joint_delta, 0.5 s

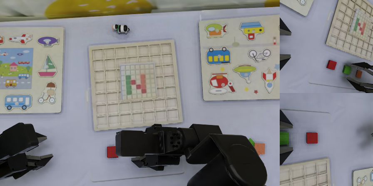R joints 1 -29 53 -130 39 58 63, 210 6 42, 0 50 -87, 100 -1 0, 34. L joints 39 24 8 -138 -35 30 -76, 219 220 71, 17 -48 -86, -94 -34 0, 35. Camera 158 5 837, 23 -1 -97, -4 -100 0

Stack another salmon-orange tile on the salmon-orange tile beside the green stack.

R696529380381519622360501 L500500500500500500500499
